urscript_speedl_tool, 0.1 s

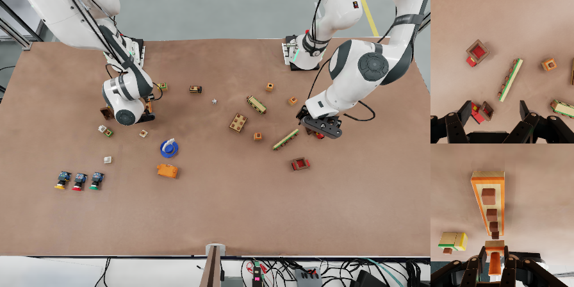R -401 879 589, -14 67 73, -98 2 -21, 31. L 363 725 323, 0 100 0, -88 0 48, 78. Camera 928, -2 94 33, 100 2 0

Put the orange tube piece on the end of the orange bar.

speedl(in_tool([0.014, -0.002, 0.005, 0.00, 0.08, 0.00]), a=5) # right
rq_move(255) # right
speedl(in_tool([0.000, 0.000, 0.000, 0.00, 0.00, 0.00]), a=5) # left
rq_move(34) # left
